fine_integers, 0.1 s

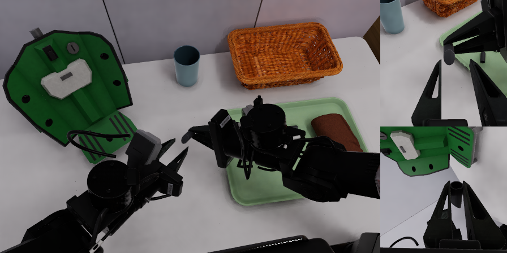R 296 3 162, 53 72 -45, -53 -14 -84, 13. L 262 41 178, 66 -68 -31, -70 -71 9, 30. Camera 69 47 674, 43 -7 -90, -16 -99 0
29649,349,16244,-18010,9704,-1780,1259,26211,4124,17771,20623,-7651,14405,2969

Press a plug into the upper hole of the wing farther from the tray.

29679,387,16230,-17999,9707,-1761,0,26238,4129,17807,20618,-7647,14404,2921
